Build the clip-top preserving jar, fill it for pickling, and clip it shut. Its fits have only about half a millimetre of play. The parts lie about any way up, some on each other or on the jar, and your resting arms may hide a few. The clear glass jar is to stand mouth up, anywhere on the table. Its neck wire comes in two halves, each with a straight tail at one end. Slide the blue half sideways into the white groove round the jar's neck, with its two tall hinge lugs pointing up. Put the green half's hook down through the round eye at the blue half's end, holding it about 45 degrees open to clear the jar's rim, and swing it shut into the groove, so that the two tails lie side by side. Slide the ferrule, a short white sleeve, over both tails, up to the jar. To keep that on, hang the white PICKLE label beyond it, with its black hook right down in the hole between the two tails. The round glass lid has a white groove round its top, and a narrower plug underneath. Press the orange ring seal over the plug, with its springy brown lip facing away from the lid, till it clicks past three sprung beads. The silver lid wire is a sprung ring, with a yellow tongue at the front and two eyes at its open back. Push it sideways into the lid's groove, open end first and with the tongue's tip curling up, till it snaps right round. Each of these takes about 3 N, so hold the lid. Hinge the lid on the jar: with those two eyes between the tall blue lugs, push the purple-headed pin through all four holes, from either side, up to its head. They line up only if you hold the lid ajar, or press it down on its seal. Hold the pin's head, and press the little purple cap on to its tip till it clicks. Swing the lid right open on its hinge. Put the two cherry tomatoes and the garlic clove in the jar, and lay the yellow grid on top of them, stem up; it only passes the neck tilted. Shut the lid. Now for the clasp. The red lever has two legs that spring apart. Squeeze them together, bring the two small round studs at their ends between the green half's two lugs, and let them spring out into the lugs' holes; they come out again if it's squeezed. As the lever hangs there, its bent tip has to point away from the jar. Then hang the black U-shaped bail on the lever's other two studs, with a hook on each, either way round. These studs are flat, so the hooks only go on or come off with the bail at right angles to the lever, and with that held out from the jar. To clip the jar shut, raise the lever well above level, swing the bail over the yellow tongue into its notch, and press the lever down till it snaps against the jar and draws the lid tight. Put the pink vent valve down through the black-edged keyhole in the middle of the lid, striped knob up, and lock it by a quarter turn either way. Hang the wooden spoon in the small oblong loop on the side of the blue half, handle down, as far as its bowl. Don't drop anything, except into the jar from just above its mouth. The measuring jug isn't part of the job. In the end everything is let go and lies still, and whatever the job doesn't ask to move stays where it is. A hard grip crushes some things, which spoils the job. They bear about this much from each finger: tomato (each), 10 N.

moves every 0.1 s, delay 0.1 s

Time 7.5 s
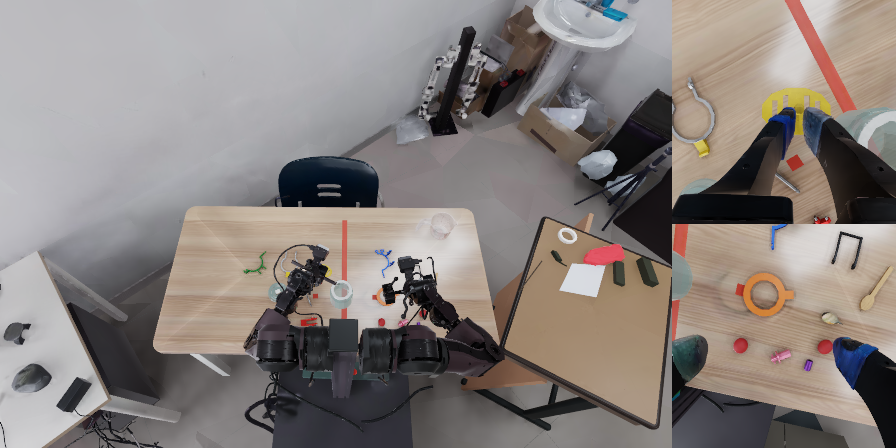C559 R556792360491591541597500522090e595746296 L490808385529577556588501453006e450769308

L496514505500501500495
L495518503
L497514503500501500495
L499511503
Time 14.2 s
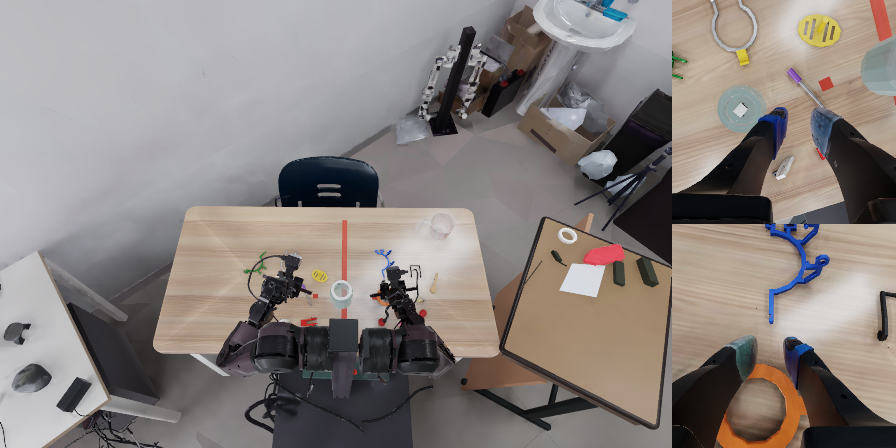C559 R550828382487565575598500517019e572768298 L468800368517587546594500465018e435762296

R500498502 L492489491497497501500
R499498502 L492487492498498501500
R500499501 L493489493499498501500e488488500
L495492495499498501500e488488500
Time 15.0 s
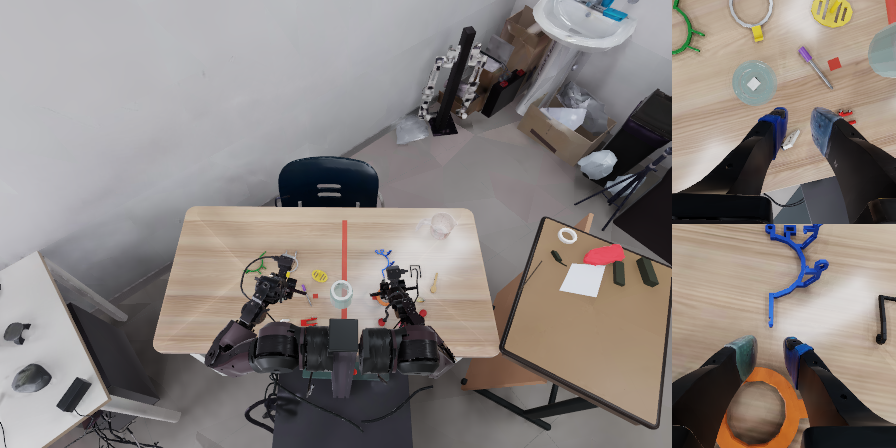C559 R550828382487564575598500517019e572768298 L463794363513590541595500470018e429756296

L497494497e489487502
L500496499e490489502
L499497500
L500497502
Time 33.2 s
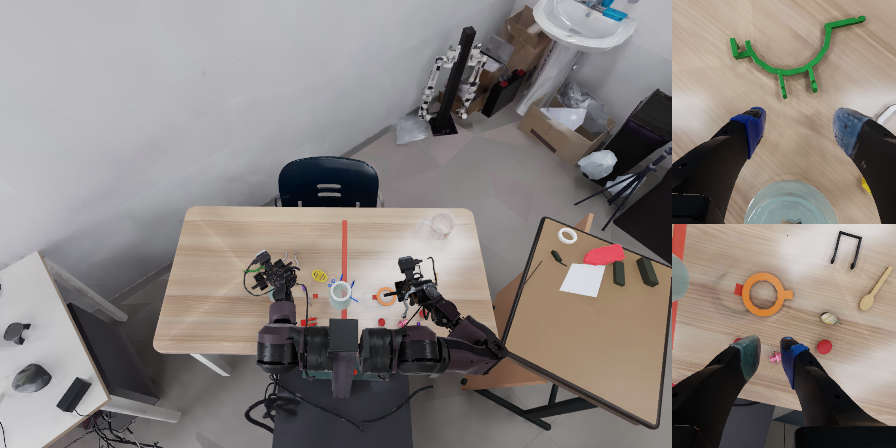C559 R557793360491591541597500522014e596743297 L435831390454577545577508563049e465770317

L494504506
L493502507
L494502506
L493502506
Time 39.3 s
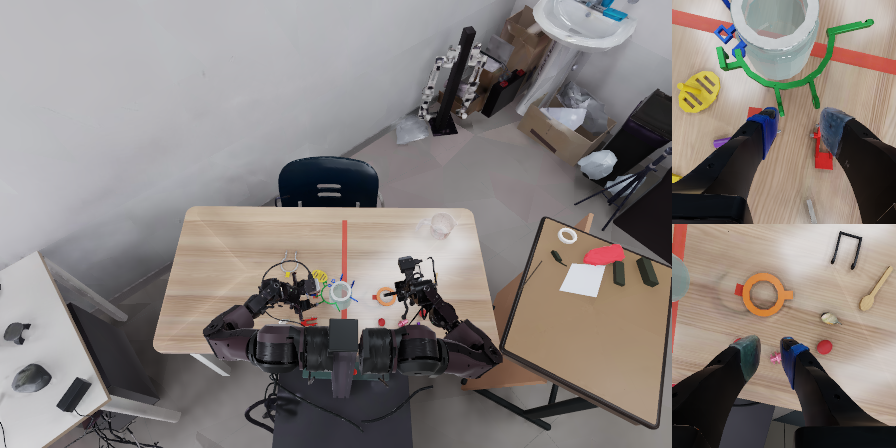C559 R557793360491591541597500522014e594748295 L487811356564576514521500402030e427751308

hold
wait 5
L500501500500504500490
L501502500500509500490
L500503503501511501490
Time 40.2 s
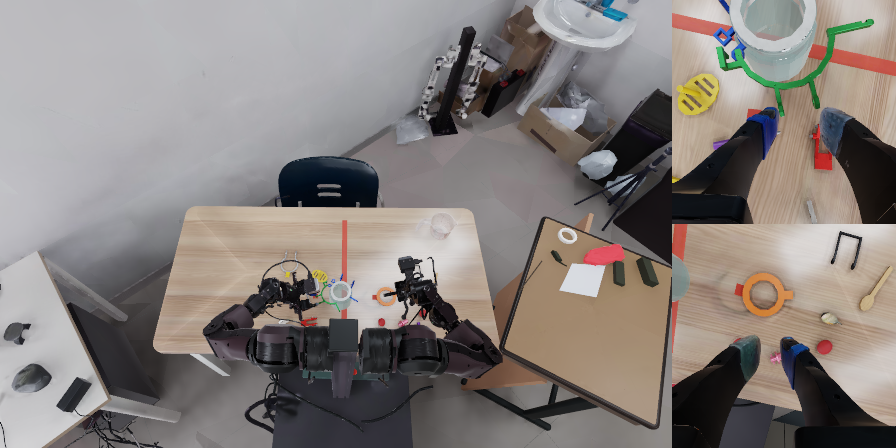C559 R557793360491591541597500522014e594748295 L486812356565575510517499401030e427750310

L501501504502512501490
L499501506503508501490
L498503507502503501490
L499504504
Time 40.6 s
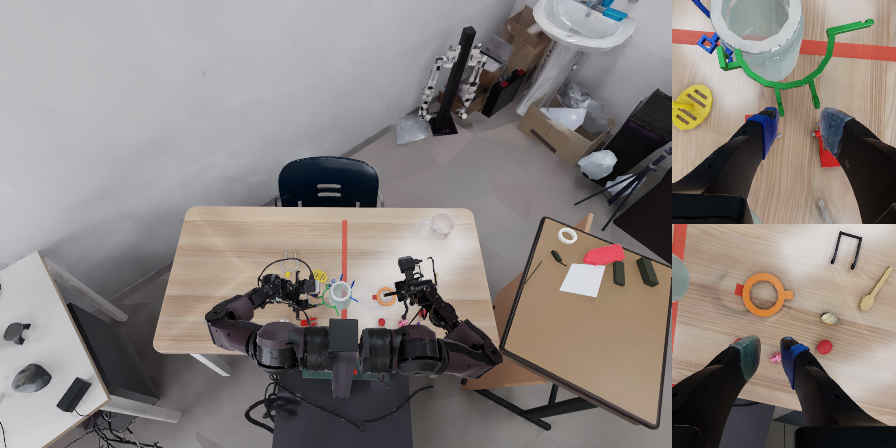C559 R557793360491591541597500522014e594748295 L486813357566575505507500400030e427747315

L501503500
L502501500
hold
hold
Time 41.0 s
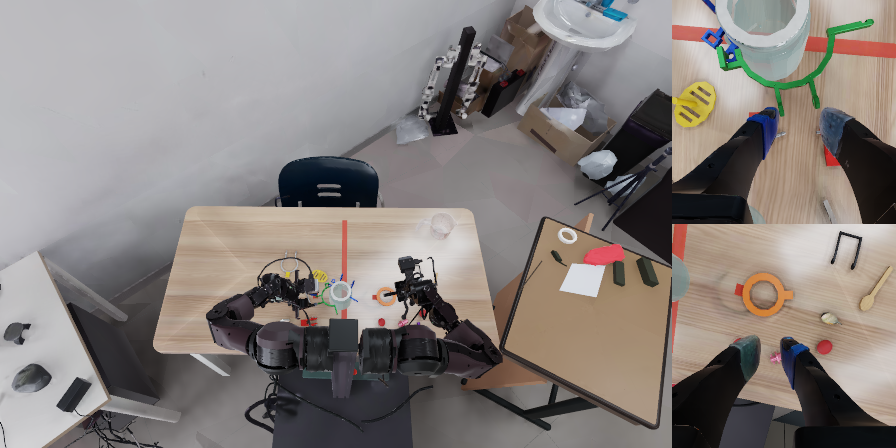C559 R557793360491591541597500522014e594748295 L486814357566575505507500400030e427747316

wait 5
L501499499501501501490
L502497499
L501499499
L500501500
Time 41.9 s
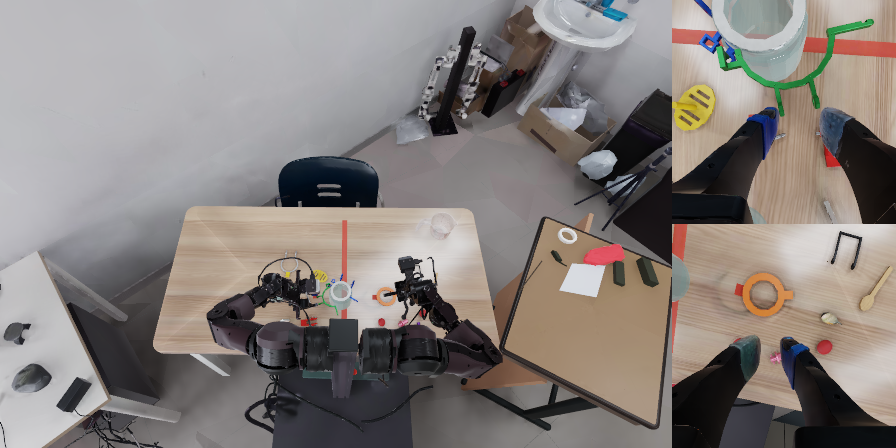C559 R557793360491591541597500522014e594748295 L487814356565576504505501400030e428747316

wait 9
L500499500
L500498500
L500500500
L500502500
hold
hold
hold
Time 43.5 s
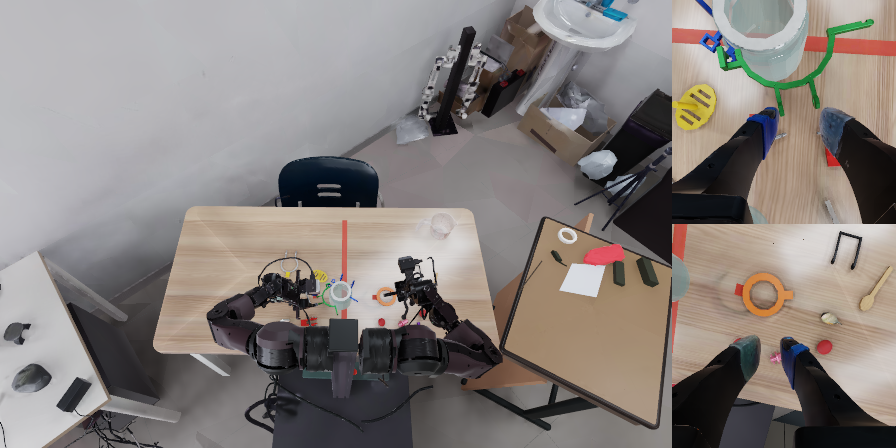C559 R557793360491591541597500522014e594748295 L487814357565576504505501400030e428747316

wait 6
L500501500
L500503500
L500505500
L500505500
L500505499
L500505499
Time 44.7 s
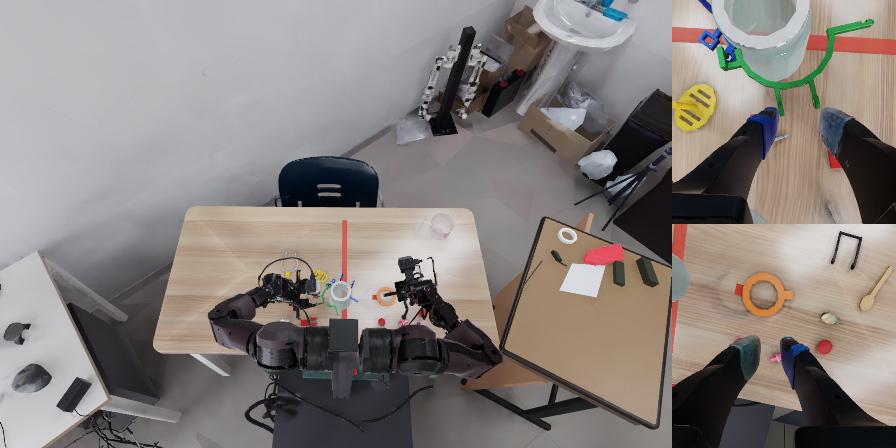C559 R557793360491591541597500522014e594748295 L487816357565576505505502400030e428748316

L500506498
L500506498
L500504499
hold
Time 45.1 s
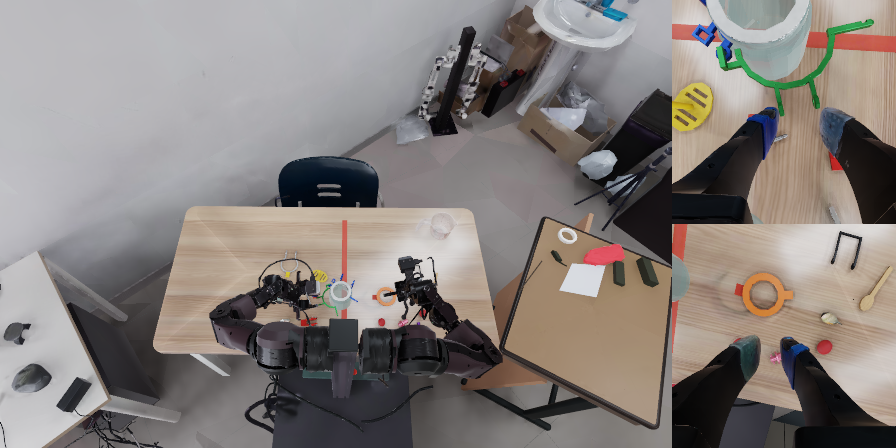C559 R557793360491591541597500522014e594748295 L487817357565576505505502400030e429749317

hold
hold
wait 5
L504500497499493499490
L508500495500486499490
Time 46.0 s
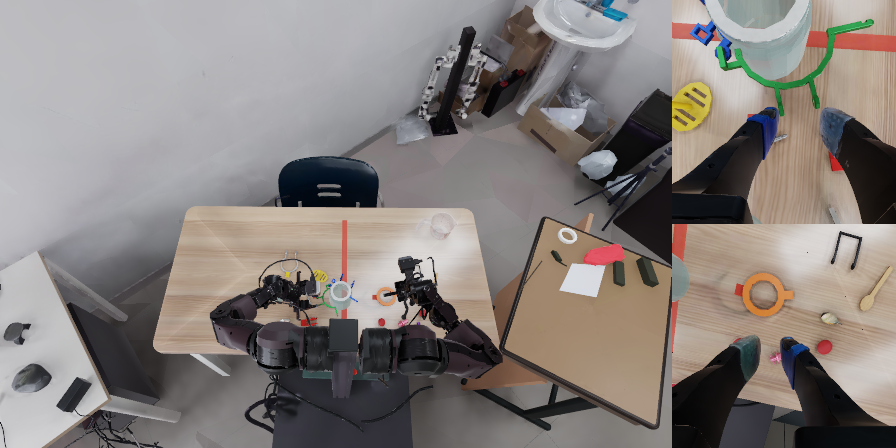C559 R557793360491591541597500522014e594748295 L488818357565576507509502400030e429749316

L510500491499484499490
L509500490498484500490
L510500492499484500490
L511499492499484499490
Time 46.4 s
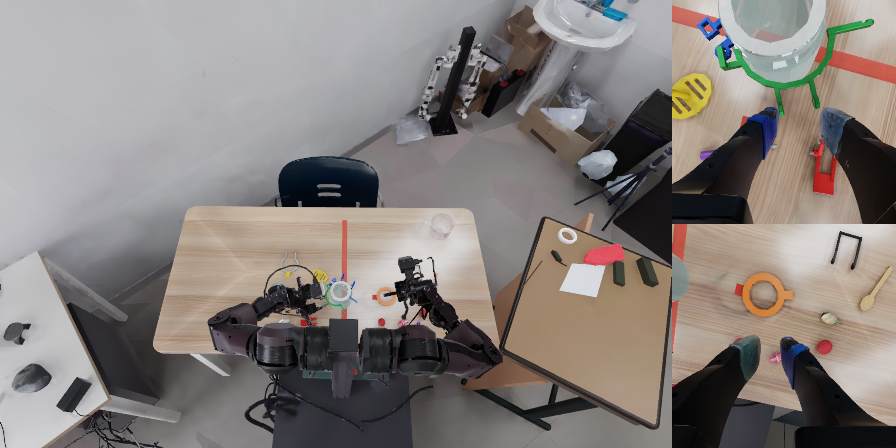C559 R557793360491591541597500522014e594748295 L492818356561575523532503405030e428751311

L511500492498484499490
L512499494498483499490
L508500495499489500490
L505500496499495500490
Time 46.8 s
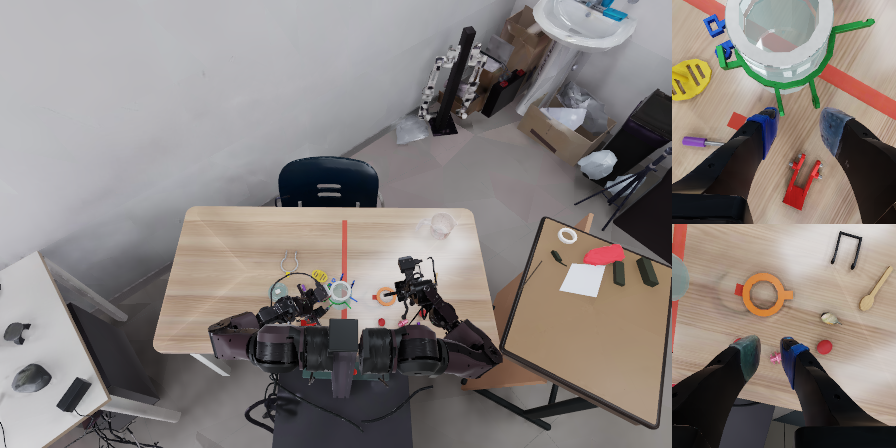C559 R557793360491591541597500522014e594748295 L495818354556575535551502414030e429753308

L504500498499495500490
L505500498499493500490
L506500498499493500490
L506500499499493500490
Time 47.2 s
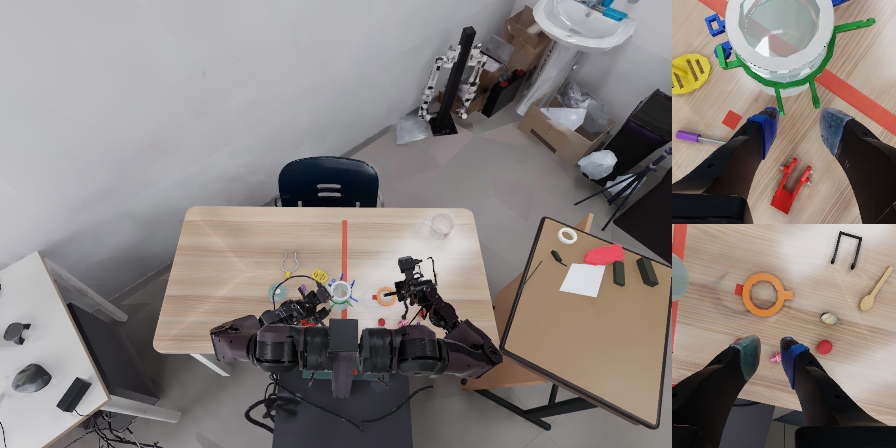C559 R557793360491591541597500522014e594748295 L497818354552575540558502419030e430755307

L506500499499493500490
L506500498499492500490
L506500498499492500490
L506500498499493500490
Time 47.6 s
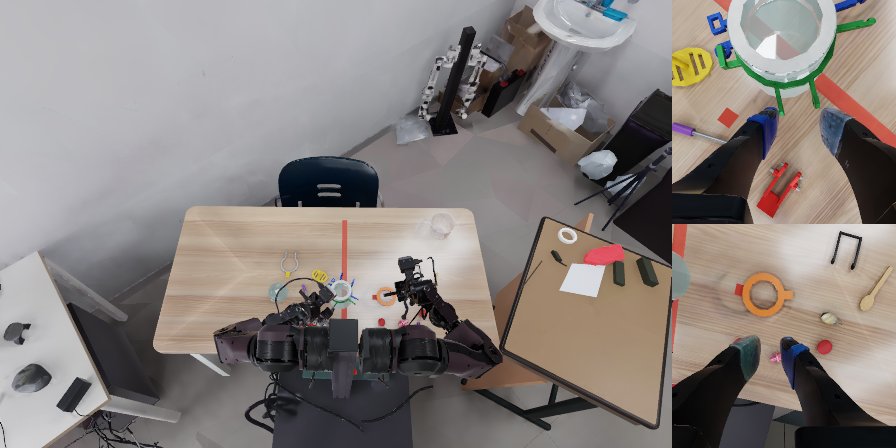C559 R557793360491591541597500522014e594748295 L498818354547576545567502426030e431757306

L506500499500495500490
L505500499500495500490
L503500499
L502500498
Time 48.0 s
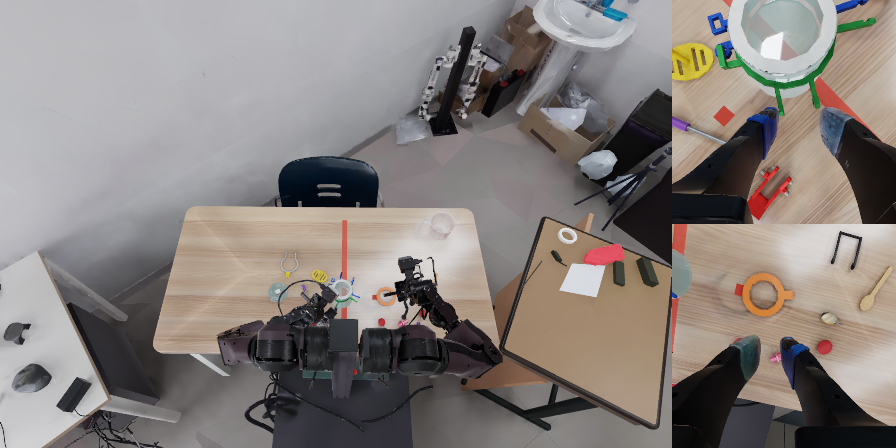C559 R557793360491591541597500522014e594748295 L500818354544575549572502431030e433759305

hold
hold
hold
hold
hold
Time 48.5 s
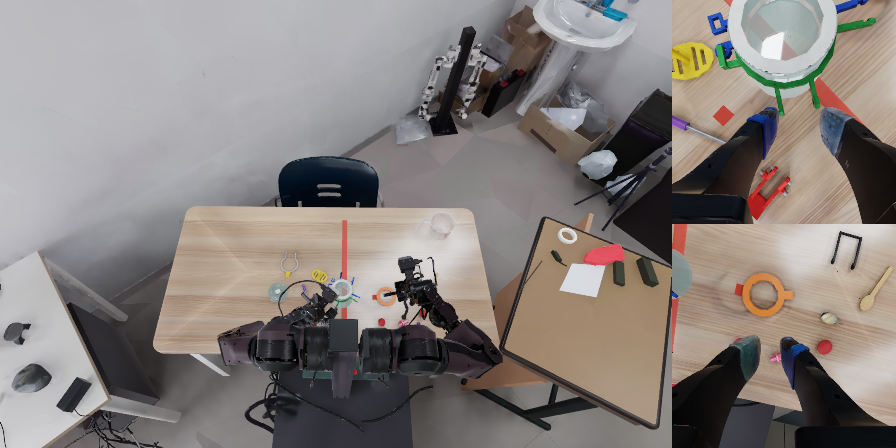C559 R557793360491591541597500522014e594748295 L500818354544576549572502431030e433759305

hold
hold
L501499500498498501490
L502498500497496501490
L504499501498495501490
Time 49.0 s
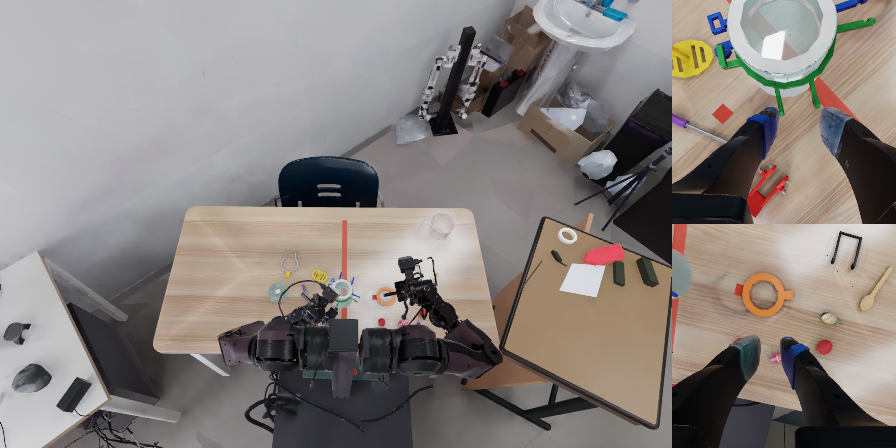C559 R557793360491591541597500522014e594748295 L500818354542577548574502433030e434760305

L505499502499493500490
L505500502500492500490
L506500501500493500490
L505500501500495500490
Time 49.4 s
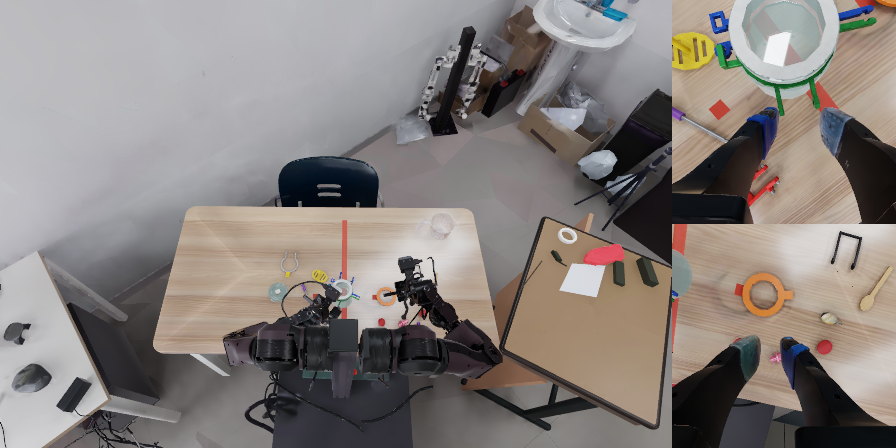C559 R557793360491591541597500522014e594748295 L502818355536578551581502441030e436762305

L503500501500496500490
hold
hold
hold
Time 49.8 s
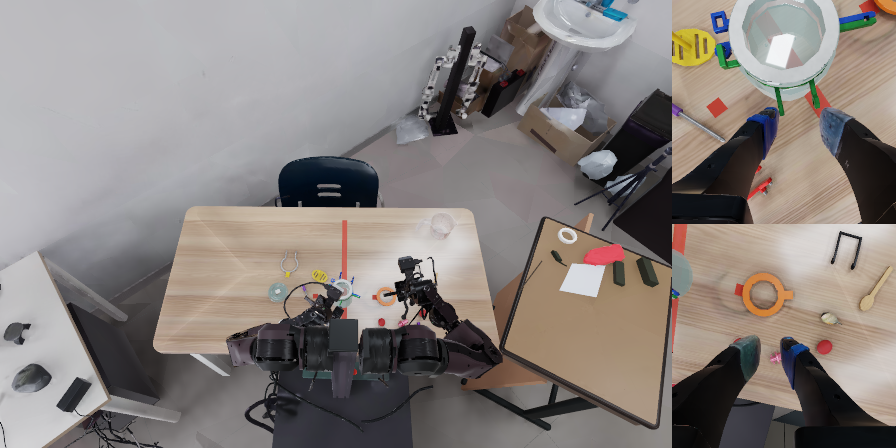C559 R557793360491591541597500522014e594748295 L503818355534578553583502444030e438763305

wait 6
L500500500500500500514
L501500500500500499508
L501500500500500499505
hold
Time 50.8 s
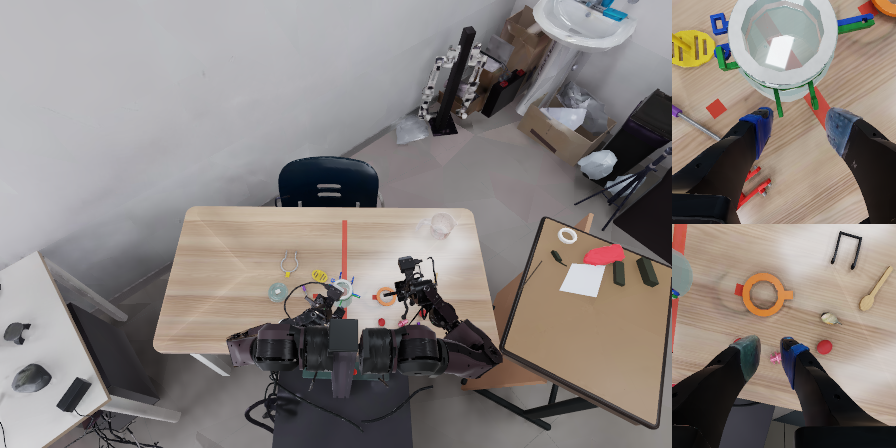C559 R557793360491591541597500522014e594748295 L503817355535577553583501444038e438763304

hold
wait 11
L497495497
L495490494
L490484490
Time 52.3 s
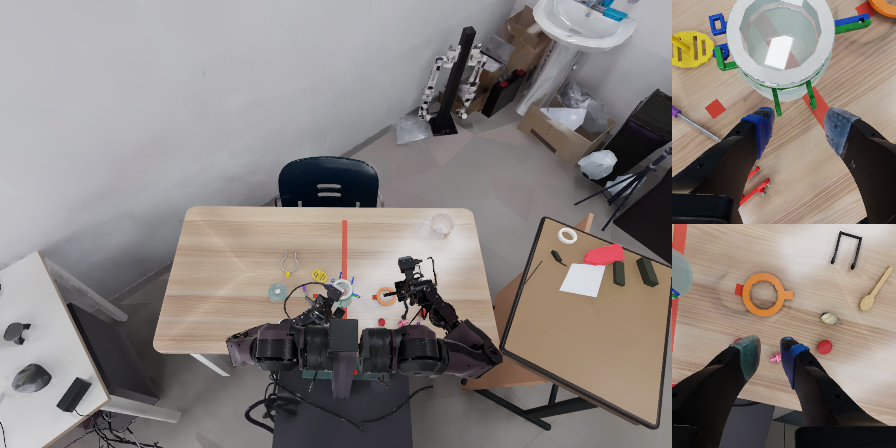C559 R557793360491591541597500522014e594748295 L503816354536577553582501443037e436762304

L485481488
L474489496495504506484
L465498504490508511484e484482506
L471498512495505510491e490488506
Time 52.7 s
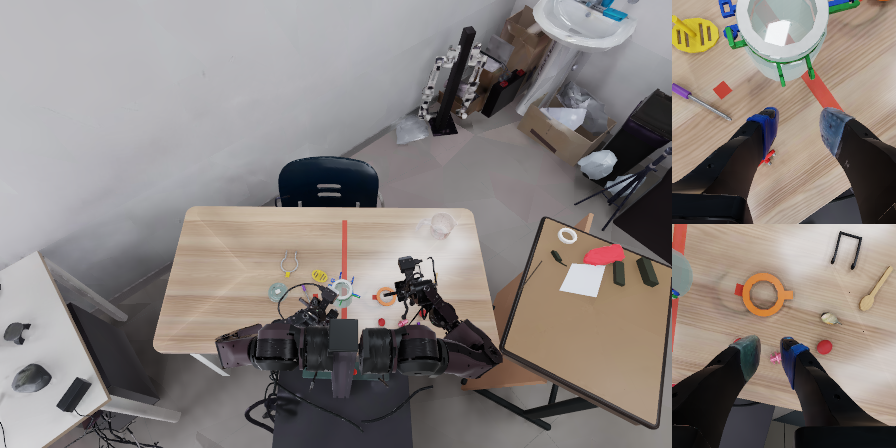C559 R557793360491591541597500522014e594748295 L495812350534583543578500437022e431757303

L472499516496504509500
L470505512492507510500
L468503517494504509500
L468502518494505509500
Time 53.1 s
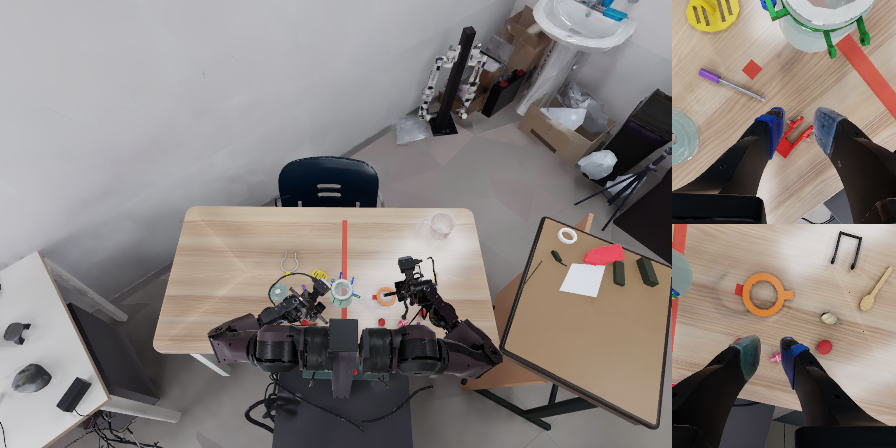C559 R557793360491591541597500522014e594748295 L485814355528590533572503431022e428753307

L466504517492507511500
L469503518495504510500
L470501519495504509500
L468503516492507510500
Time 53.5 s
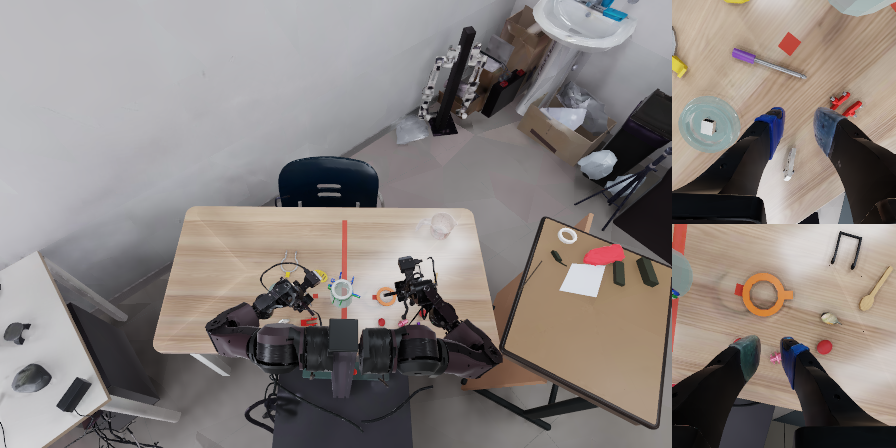C559 R557793360491591541597500522014e594748295 L474816359519596521565504424022e428750312

L471502517494505509500
L473502516494505509500
L471504516492507510500
L474503516494505509500
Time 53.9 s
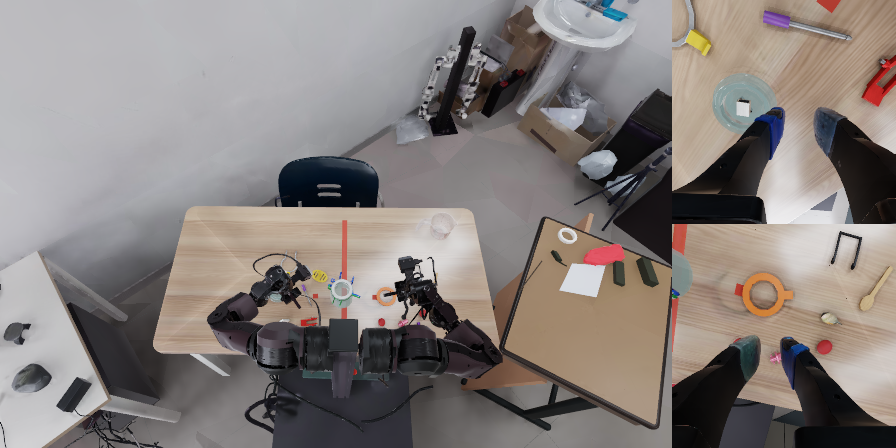C559 R557793360491591541597500522014e594748295 L460818364506600508556503418022e429749317

L479502515495504507500
L481503512494505507500
L482502511495504507500
L487501511497504505500
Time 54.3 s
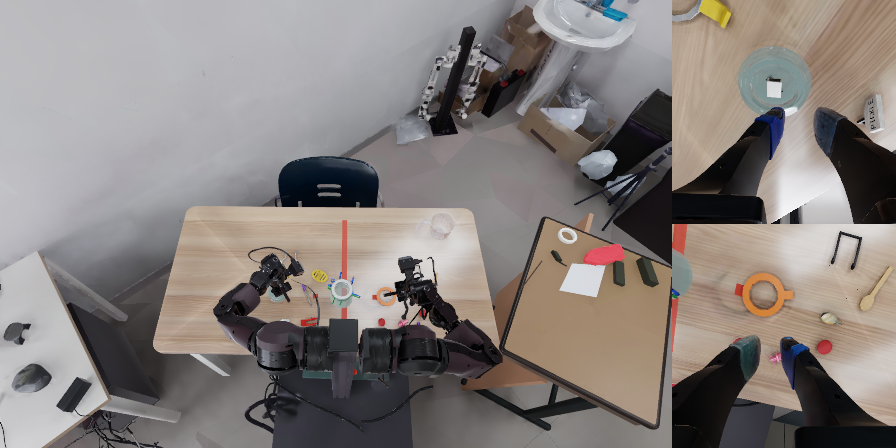C559 R557793360491591541597500522014e594748295 L452820368498600499552500414022e432749322

L490501508498503504500
L494503506499502503500
L498505504e503496507
L500506503e502497506
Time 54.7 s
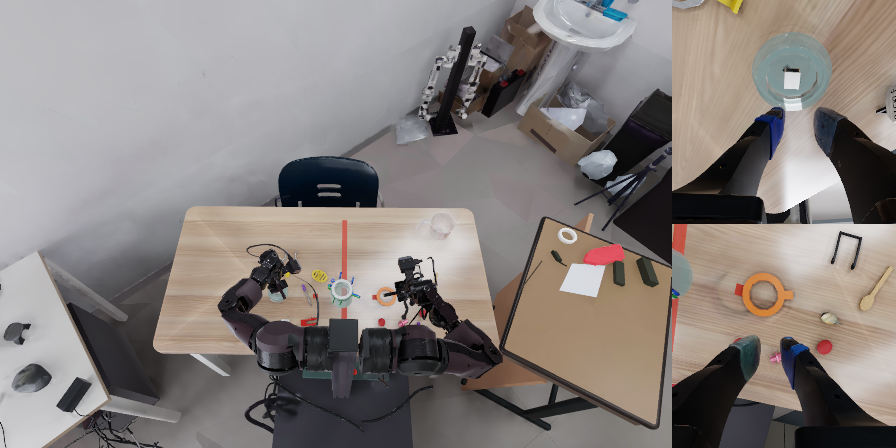C559 R557793360491591541597500522014e594748295 L449822369494600496548499412022e435749325

L499505503
L500505503
L501506502
L500506501
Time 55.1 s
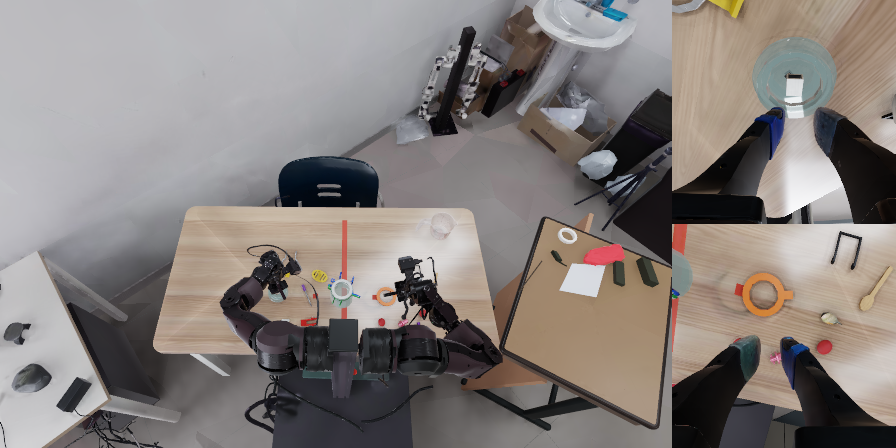C559 R557793360491591541597500522014e594748295 L449824370494600497549500413022e435749326

L501503501
hold
hold
hold
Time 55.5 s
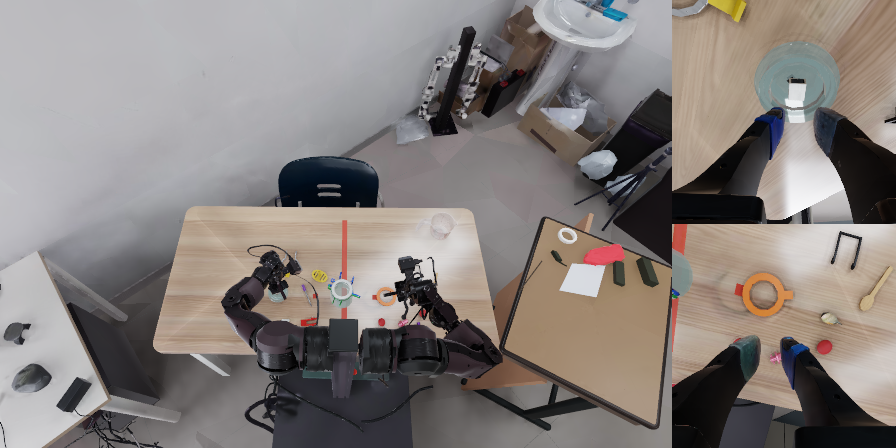C559 R557793360491591541597500522014e594748295 L449824370494600497549500413022e436749327

hold
L499503500
L499506500
L499506500
L500507499500501500500
L500507499500502500500
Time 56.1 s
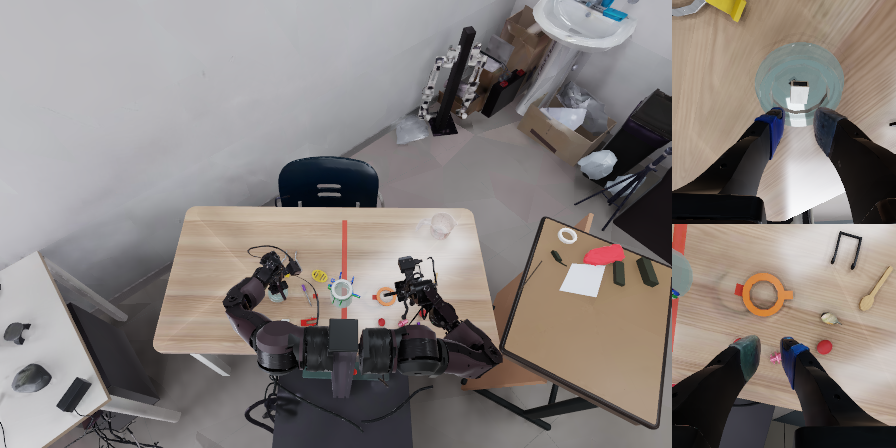C559 R557793360491591541597500522014e594748295 L449827371494600498549501413022e437750327

L500506499
L500505500
L500505500
L500506499
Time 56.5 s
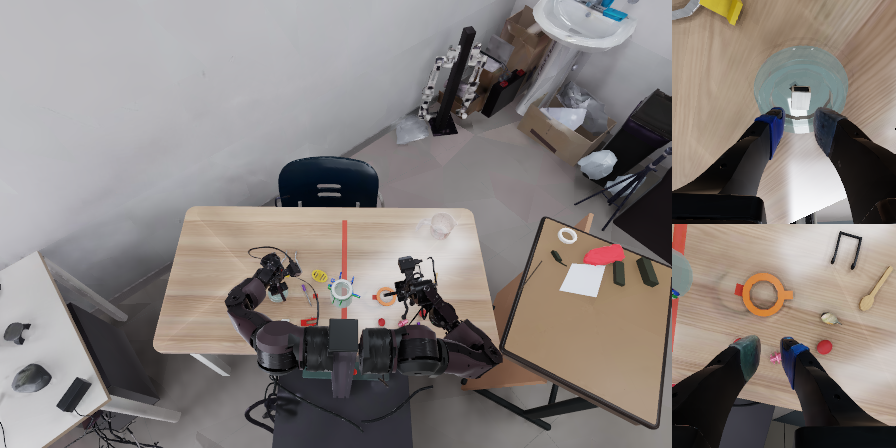C559 R557793360491591541597500522014e594748295 L448829371494600498548501412022e438751327

L500506499
L501506499
L501505500
L500503499
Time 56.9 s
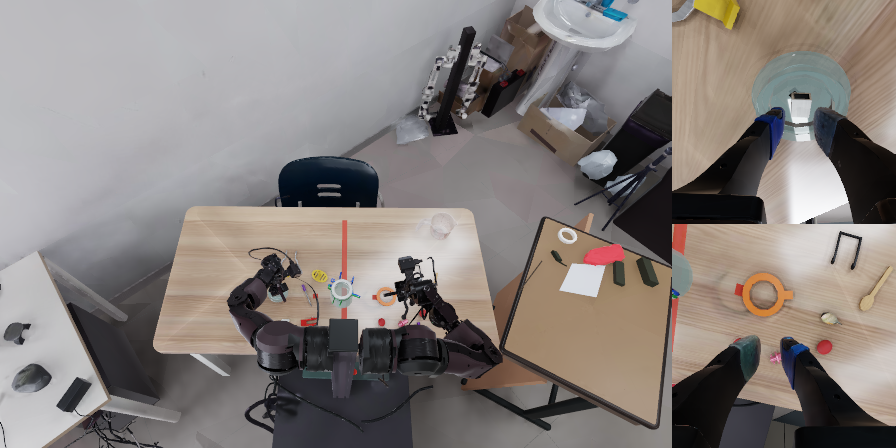C559 R557793360491591541597500522014e594748295 L448831371494600498547501412022e439751328

hold
hold
hold
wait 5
L500501500500500500479
